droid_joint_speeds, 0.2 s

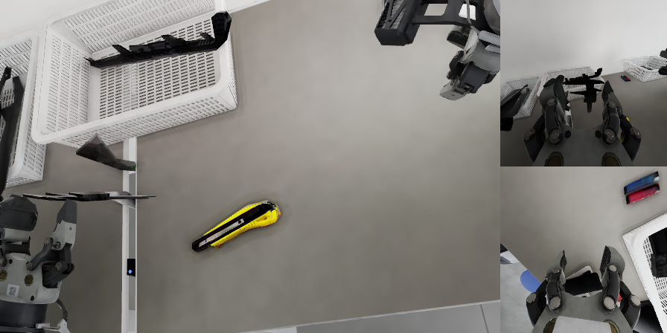R joints -16 -44 14 -75 -24 -43 56, 505 -214 131, 12 39 -91, 95 -31 0, 66. L joints 99 -15 -27 -134 19 57 73, 277 252 281, 99 -6 12, -5 -100 -3, 65. Camera 161 -207 727, 32 38 -87, 12 -93 -36

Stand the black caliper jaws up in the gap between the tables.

[0.00, 0.00, 0.00, 0.00, 0.00, 0.00, 0.00, 0.45, 1.37, 0.07, -1.20, -0.15, -0.52, -0.01, 0.06, 0.80]
